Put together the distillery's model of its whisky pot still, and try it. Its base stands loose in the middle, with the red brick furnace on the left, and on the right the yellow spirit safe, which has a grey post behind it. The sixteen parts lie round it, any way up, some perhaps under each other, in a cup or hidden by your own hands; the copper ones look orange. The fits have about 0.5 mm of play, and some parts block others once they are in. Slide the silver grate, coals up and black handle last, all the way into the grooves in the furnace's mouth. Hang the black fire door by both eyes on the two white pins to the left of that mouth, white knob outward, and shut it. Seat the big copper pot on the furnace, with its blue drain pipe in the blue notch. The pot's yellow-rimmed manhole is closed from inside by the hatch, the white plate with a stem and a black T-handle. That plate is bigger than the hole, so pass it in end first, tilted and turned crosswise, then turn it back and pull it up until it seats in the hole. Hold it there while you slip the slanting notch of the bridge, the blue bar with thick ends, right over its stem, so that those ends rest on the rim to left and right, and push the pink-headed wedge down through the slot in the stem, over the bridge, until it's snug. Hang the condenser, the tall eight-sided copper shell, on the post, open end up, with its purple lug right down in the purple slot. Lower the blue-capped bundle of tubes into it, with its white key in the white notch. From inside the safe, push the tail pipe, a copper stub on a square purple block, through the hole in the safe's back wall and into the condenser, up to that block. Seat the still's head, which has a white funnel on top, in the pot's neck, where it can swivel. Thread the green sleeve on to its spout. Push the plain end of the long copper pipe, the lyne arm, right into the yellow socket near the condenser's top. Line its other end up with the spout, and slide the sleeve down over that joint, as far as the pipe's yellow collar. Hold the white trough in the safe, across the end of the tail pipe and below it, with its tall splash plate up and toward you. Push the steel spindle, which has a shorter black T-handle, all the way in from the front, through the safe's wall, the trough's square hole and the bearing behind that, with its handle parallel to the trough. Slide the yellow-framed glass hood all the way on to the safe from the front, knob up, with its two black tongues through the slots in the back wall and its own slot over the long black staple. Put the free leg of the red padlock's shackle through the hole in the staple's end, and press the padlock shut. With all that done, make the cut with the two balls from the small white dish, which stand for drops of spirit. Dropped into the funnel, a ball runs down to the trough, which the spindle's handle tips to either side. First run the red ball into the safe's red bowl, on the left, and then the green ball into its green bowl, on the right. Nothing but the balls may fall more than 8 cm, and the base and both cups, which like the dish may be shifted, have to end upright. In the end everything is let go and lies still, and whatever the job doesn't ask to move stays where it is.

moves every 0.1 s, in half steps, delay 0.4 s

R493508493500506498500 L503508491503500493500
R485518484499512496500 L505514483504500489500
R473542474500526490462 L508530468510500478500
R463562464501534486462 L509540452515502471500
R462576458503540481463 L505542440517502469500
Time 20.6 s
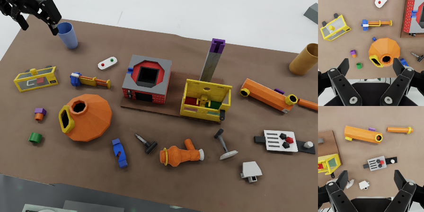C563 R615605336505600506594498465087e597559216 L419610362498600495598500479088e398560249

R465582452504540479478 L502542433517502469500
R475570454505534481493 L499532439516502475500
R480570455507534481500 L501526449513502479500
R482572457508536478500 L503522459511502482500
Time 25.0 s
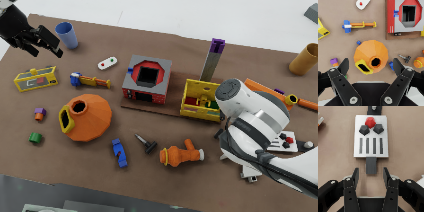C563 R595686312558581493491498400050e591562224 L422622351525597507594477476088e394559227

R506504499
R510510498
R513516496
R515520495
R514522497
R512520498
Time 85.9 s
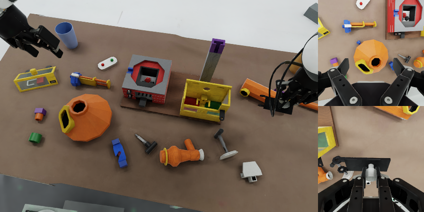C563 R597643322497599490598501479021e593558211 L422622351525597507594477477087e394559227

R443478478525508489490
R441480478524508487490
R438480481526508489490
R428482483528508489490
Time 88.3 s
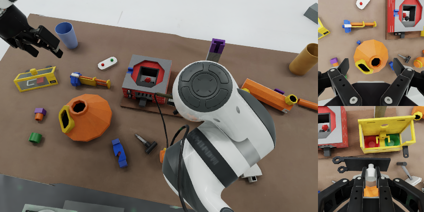C563 R524640319512591540596499473021e578559192 L422622351525597506594477477087e394559227

R438504519525502493490
R436510520526502495490
R447520520523500494490
R457512520521502494490
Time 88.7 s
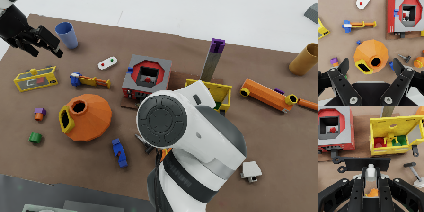C563 R515643318517585549596497472021e575560194 L422622351525597506594477477087e394559227

R452508515520500498490
R455508518515500503490e569518644
R462512517509498504490
R455538512514498499490
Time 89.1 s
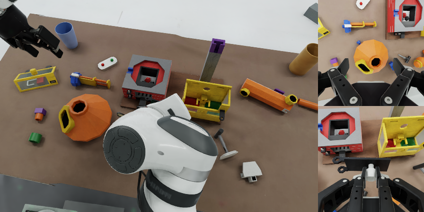C563 R506647318521579558596496471021e576560203 L422622351525597506594477477087e394559227

R445550512522498496490
R436558508529500493490
R432566508529500493490
R436570516531498494490
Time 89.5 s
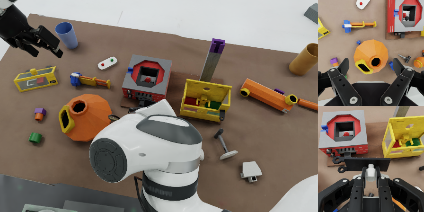C563 R501649320521576561596498470021e584562221 L422622351525597506594477477087e394559227

R447556524530498497490
R454554537530498497490
R458548546532498496490
R465526541528498499490
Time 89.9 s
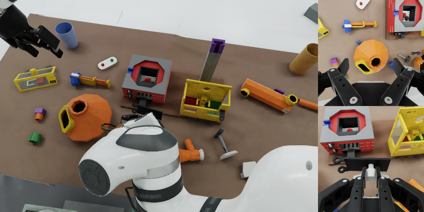C563 R494660319524571567595497469021e582568235 L422622351525597506594477477087e394559227

R470518546526496499490
R473504554528496499490
R478490549526496499490
R480486546524496500490
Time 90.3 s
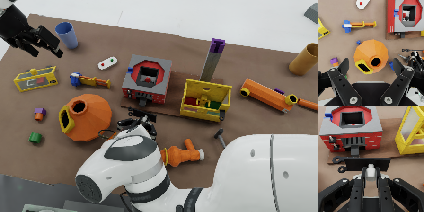C563 R490672323526564572595496469021e576576245 L422622351525597506594477477087e394559227

R482480544524496500490
R482476544525494502490
R482474534523494502490
R481474530521494502490
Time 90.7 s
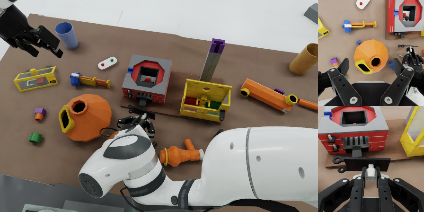C563 R489677327528560575595496468021e573581249 L422622351525597506594477477087e394559227

R480474526519494503490
R479474528518494501490
R479474528518494501490
R479474530518494501490
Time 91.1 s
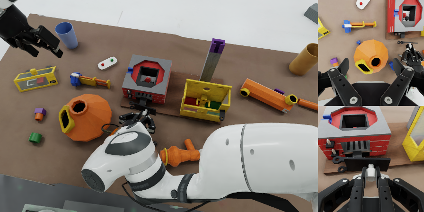C563 R490678332528557577595497468021e572583251 L422622351525597506594477477087e394559227

R479476530516494501490
R478474524516492501490
R477472520516492501490
R476472514516492501490
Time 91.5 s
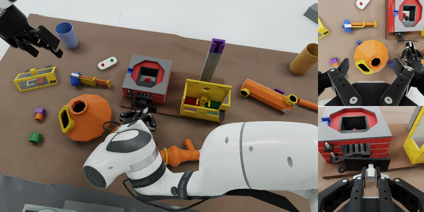C563 R490678335529556577594497467021e572584252 L422622351525597506594477477087e394559227

R476472513516492501490
R476472513516492501490
R476472513516492501490
R479476510514494501490
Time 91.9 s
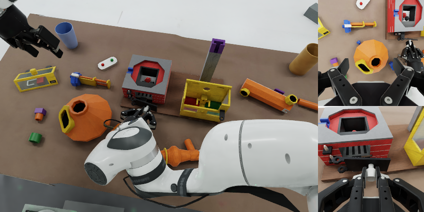C563 R491679337529556577594497467021e572584253 L422622351525597506594477477087e394559227

R487482506511496502490
R494486503506498501490
R502490502
R504492501
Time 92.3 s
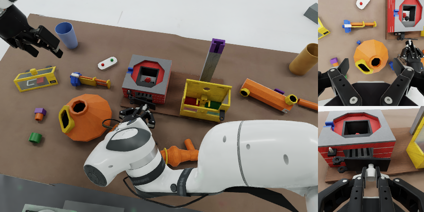C563 R489677338527553580595498469021e571585253 L422622351525597506594477477087e394559227

R506492501
R504492499
R504494497
R504498497
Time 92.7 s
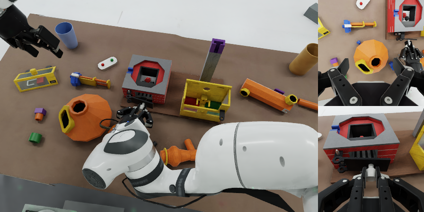C563 R487676338526551582595500470021e570585252 L422622351525597506594477477087e394559227

R503500495
R503504495
R503504495
R503504495
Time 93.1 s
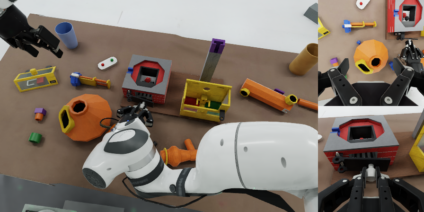C563 R487675339526550582595500470021e570584252 L422622351525597506594477477087e394559227

R503504495
R504502497
hold
hold
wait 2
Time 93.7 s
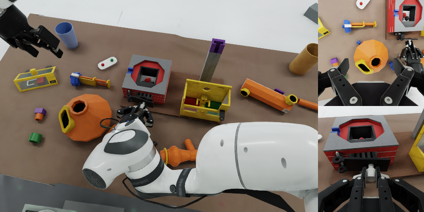C563 R487675338526550582595500470021e570584252 L422622351525597506594477477087e394559227

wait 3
R502502502
R501500506
R502498512498500498490
R501498516
R500496522
R496494525499500494490
R494494521
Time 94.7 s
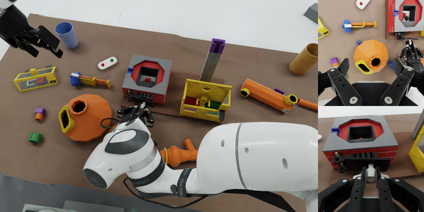C563 R488675339526550583595500470021e571584252 L422622351525597506594477477087e394559227

R490492524497498494490
R488492525497498494490
R488494523497498494490
R488498523497498494490
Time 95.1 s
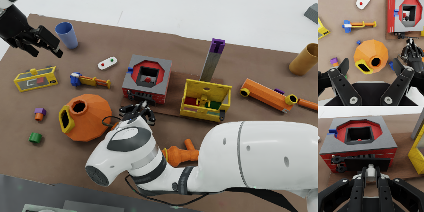C563 R489675340527550582595500469021e571584252 L422622351525597506594477477087e394559227

R488500523497498494490
R487502519497498494490
R487504517
R484504515
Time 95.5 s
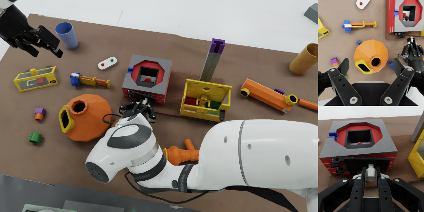C563 R490674342527550582595499469021e571584252 L422622351525597506594477477087e394559227

R484504513
R484504513
R484506511
R485510509
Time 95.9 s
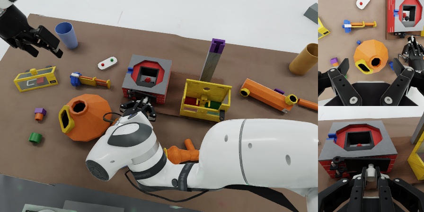C563 R490673343528549582595498469021e571584252 L422622351525597506594477477087e394559227

R489510504
R494508501
hold
hold
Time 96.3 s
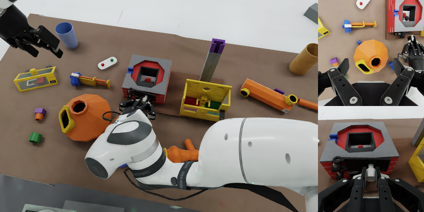C563 R489673344527550582595497470021e571585253 L422622351525597506594477477087e394559227

R504494501
R504494499
R502496500
R502496500
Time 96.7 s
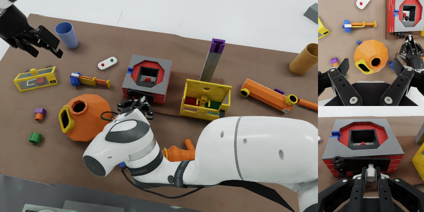C563 R488675345527551582595497470021e570586254 L422622351525597506594477477087e394559227

hold
hold
hold
hold
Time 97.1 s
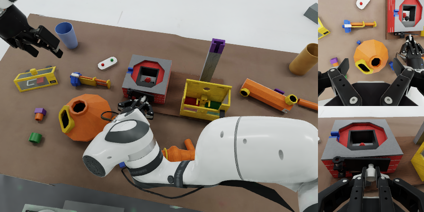C563 R488674345528551582595496470021e570586254 L422622351525597506594477477087e394559227

R500500498
R498502500
R494504501
R492506501498502502490
R494506501
R494506501
R496506503
R496506503
R496506503
R496506501
R496506501
R498506498
hold
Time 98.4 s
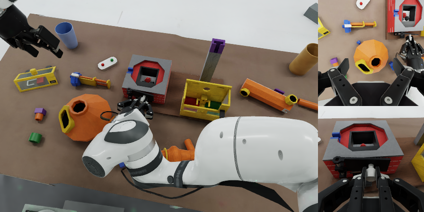C563 R487674345528550582595496470021e570586254 L422622351525597506594477477087e394559227

hold
hold
hold
hold
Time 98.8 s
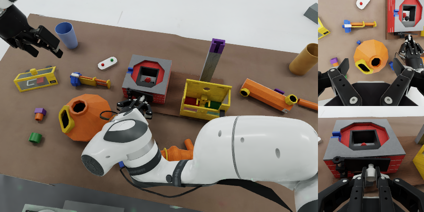C563 R487675345528551582595497470021e569587254 L422622351525597506594477477087e394559227

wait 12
R502500500
R502502500
R502506500
R502510500
R502514500
R502518500
R500522500
R500522498
R500522498
R500520500
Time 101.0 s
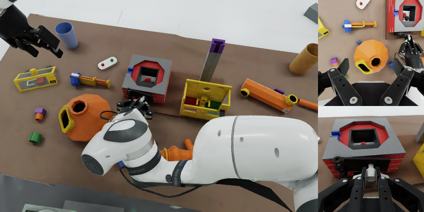C563 R487675345528551581595497469021e569588255 L422622351525597506594477477087e394559227

R500518500
R500518500
R500518500
R500518500
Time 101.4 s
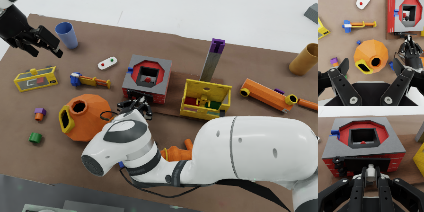C563 R487676345528551581595497469021e569588255 L422622351525597506594477477087e394559227

R500518500
R500518500
R500506500500498498514
R502496500500500500505
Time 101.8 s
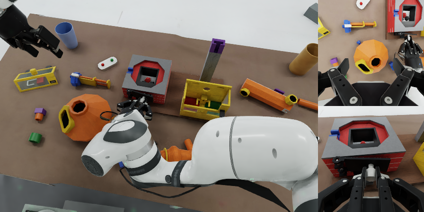C563 R487676345528551581595498468021e569588255 L422622351525597506594477477087e394559227

R502494500500500500505
R502494500
R500494500
R500492500
R500492500
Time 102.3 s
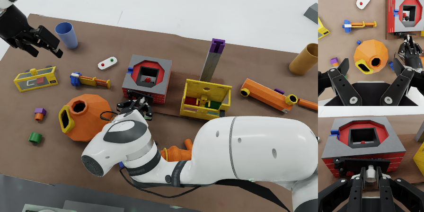C563 R487676345528551581595498468027e569588255 L422622351525597507594477477087e394559227

R500490500
R500490500
R500490502
R502490502
R503492504
R503492504
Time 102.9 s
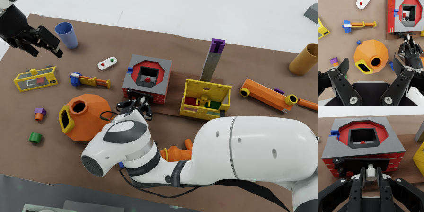C563 R487676345529551581595498468026e569588254 L422622351525597507594477477087e394559227

R503492504
R502492502
R502494502
R500496500
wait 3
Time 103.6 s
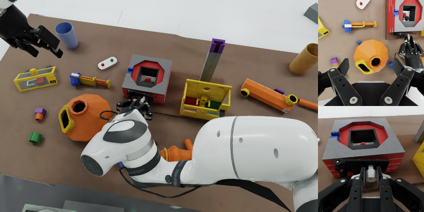C563 R487675345529551581595498468026e569588254 L422622351525597507594477477087e394559227

hold
R500504500
R500506500
R500510500
R500512500
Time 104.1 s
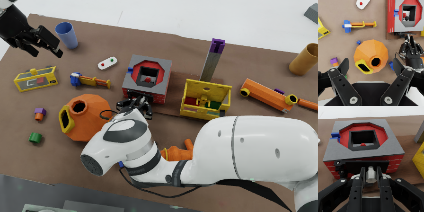C563 R487674345528551581595498468026e569587254 L422622351525597507594477477087e394559227

R500516500
R500520500
R500522500
R500526500
R500528500
R498530500
R498530500
R496530501
